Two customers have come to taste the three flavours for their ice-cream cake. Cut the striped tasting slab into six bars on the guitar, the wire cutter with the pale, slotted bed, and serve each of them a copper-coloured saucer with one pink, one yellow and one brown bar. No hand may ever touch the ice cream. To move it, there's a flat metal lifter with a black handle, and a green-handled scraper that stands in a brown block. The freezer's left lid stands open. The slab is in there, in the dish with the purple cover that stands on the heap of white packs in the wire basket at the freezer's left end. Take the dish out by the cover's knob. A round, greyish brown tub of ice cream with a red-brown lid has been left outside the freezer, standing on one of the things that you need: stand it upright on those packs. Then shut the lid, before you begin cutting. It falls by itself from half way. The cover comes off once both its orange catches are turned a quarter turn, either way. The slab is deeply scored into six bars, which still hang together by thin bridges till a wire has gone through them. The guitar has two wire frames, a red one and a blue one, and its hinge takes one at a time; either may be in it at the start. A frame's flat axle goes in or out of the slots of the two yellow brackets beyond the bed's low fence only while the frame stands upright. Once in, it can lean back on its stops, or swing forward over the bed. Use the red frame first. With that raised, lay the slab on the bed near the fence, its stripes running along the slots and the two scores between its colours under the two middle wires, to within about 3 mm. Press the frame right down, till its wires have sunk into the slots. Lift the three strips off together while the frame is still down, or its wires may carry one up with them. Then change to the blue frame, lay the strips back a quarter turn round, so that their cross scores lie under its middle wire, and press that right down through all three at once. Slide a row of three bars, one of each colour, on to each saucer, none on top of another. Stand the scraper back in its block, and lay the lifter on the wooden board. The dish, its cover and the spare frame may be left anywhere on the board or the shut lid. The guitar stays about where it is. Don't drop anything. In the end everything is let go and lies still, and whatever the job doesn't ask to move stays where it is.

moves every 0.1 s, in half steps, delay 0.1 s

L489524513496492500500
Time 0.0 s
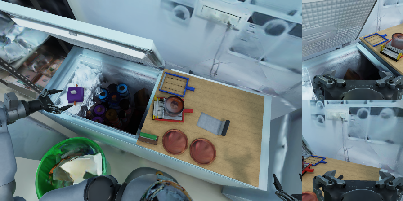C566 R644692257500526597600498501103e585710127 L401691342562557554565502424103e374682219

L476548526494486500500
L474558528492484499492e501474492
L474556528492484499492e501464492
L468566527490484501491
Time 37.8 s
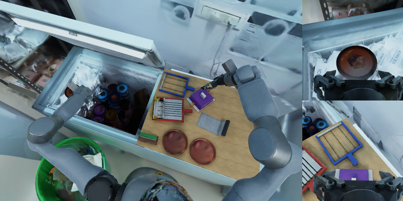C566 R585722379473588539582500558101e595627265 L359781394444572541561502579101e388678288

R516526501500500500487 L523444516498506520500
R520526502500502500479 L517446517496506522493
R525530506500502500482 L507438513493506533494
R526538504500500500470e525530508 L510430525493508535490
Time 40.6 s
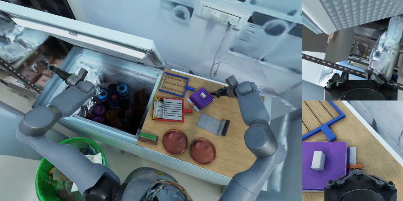C566 R606761383472588539582500557000e607657274 L348695399415487551502596527038e395652290

R496500518 L501428492482504524493
R497500516 L499440490485502517495
R495500514 L501442490485504517492e537432489
R489500515 L503430492482506522493e555414491
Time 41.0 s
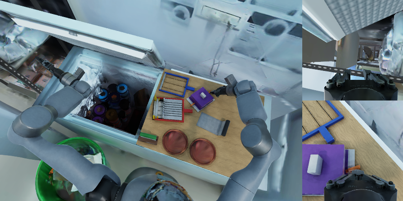C566 R605762386472588539582500558000e606660276 L348683397418482555488598516030e399640287

R487500513 L501438494485504517500
R485500511e502512502 L501444492483502517493
R483500509e504510500 L505436492478504522493e572428494
R485498507 L506444496485504517495e579436503
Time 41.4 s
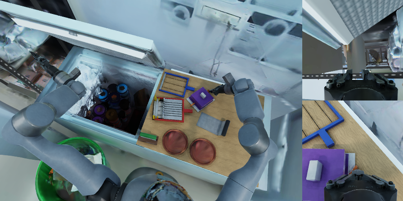C566 R603762388473588539582500558000e605662277 L349670396423478560474597503021e409626285

R488500501 L508446497483504517492
R482502498 L508444497476504522494
R482500498 L508448497485504515500e574460502
R488498497 L508452501483504515494e589464511
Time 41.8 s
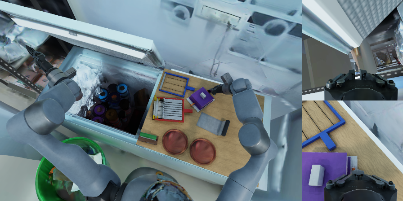C566 R600762389473588539582500557000e605662277 L351658396429476566461592491012e424614284

R492500499 L515446507474506524495
R502482500 L519432510472506526495
R510464501 L519438510472506522500e598476500
R496436504 L526436518472508522495e596482502
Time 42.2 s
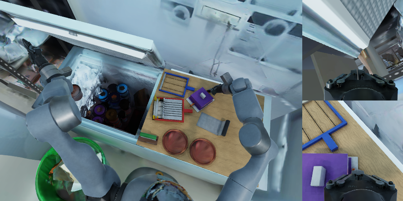C566 R600760388472588539582501558000e605660276 L354647398436478573446581477003e441608284

R482420505504500498500 L528442524470510525500
R454438502 L528444526472510522500
R440466497 L533442529472510522500
R431490486 L539446535472512522500
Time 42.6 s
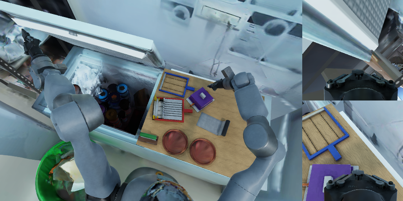C566 R595747389473587541582499558000e604651274 L360637403445486582432564465000e456605283

R428492484502498500500 L539448537472512522500e514486477
R430496474 L543454539472514520500e502484472
R433500465 L549448538475516518500
R442500457 L555454538475516518500
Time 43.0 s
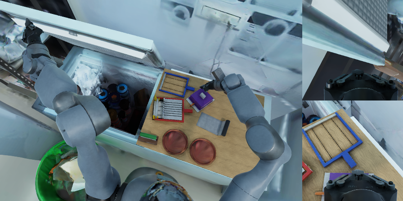C566 R582746386473587541582498558000e603644271 L369630411455498589420544460000e461603280

R446500450 L555458538475518518500e499492484
R455504444 L559468535473520518500e486488479
R461508437496498502500 L563466531477520516500
R469520438 L571472528477520516500
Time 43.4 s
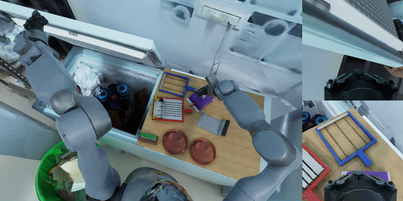C566 R572746376473587541582498558000e605639267 L381625418467513593410525465000e462601277

R475530444 L574480522477522516500e489492483
R482542453496500500500e500492494 L571490512479522516500e478486474
R489548465e494500504 L571492504483522511500
R497546482 L574502498485524509500
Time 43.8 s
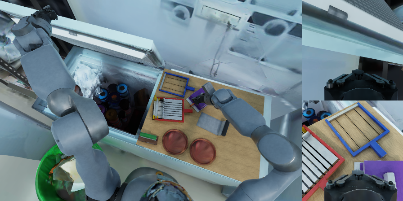C566 R568753367472588539582500558000e607637264 L395625421479527594403508476000e461600274

R497546490 L572508492485522511500e488488471
R499536490 L550518496491514507500e474488472
R499526488 L534522503496510502500
R500512482 L513540513
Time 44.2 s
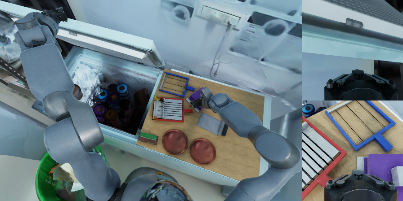C566 R568760365473588539582500558000e608639265 L407628420490534593401500489000e458598271

R504506478 L506542520e466504505
R510502477 L499542508e459498491
R514500479 L499528492498500496500
R521500484 L492536477494500497500
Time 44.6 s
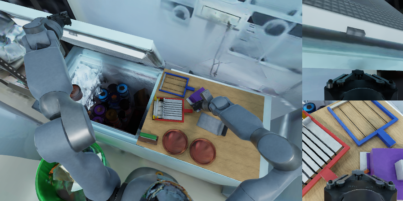C566 R568762361472588539581500558000e609639263 L407633422491534594400499490000e453598270

R523500490 L489544465492500499500e469492468
R524500496 L486550455490498497500e460490459
R524498500 L486552453492498495500
R516496505 L486556451490500497500
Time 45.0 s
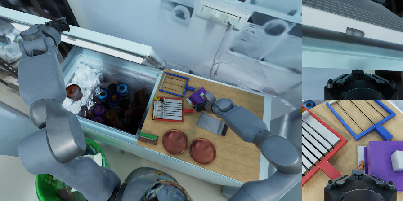C566 R572762359472588538581500558000e611638261 L405637416491536593400499490000e449597264

R508498503 L486560447488500497500
R494482500 L483564443488500497500e458496453
R486466499 L483562441490500497500e448498448
R500450504502500500514 L485554443492500497500
